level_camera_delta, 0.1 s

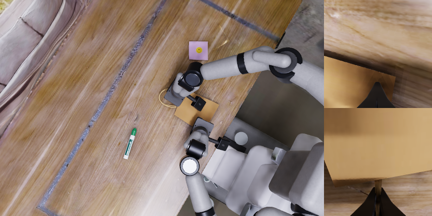R 52 1347 216, -12 99 9, -53 1 -85, 3. L 153 1352 80, 14 94 32, -39 35 -85, 0. Camera 1375, 0 99 11, 100 0 0

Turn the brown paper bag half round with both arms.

R492500488500487500497 L511500502500500500500
